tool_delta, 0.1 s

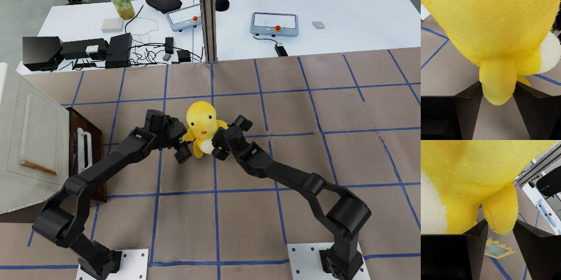R 24 701 365, -29 51 81, 59 -57 57, 29. L -130 697 334, 56 71 42, 51 10 -86, 37. Camera 808, -5 91 42, 100 5 0

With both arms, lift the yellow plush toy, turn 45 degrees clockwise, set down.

R491492506500500500471 L489500509501499500463
